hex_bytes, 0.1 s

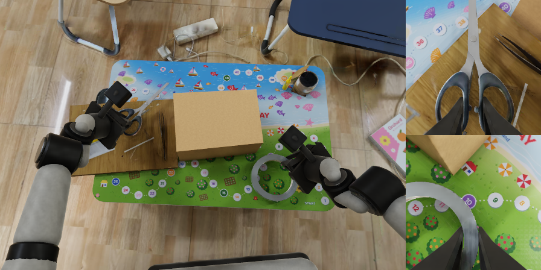R 208 691 151, -36 87 34, 69 1 72, 16. L -198 680 254, 37 83 41, 74 0 -68, 20. Base. Camera 732, 0 95 31, 100 0 0

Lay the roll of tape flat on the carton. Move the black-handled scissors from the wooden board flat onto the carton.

8A180B72D7FD87B83EFFF8C982173A85689481DFFF8047FE802
